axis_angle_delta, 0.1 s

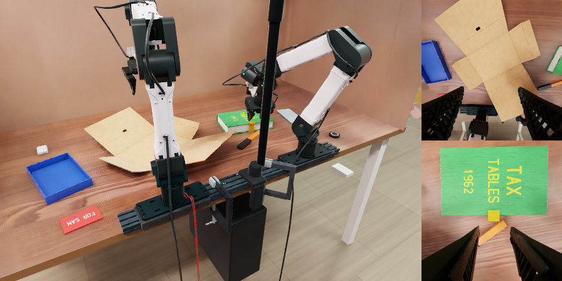R 239 -202 78, 39 -8 -92, -20 -98 0, 46. L 303 200 249, 17 1 -99, 4 -100 -1, 88. Camera -592 453 565, 76 -42 -49, -48 -88 0

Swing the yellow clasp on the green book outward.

right position: 0.0 -0.1 -1.8; rotation: -0.02 0.97 0.26 1.1
left position: 0.0 0.0 0.0; rotation: -0.78 0.47 0.42 0.1
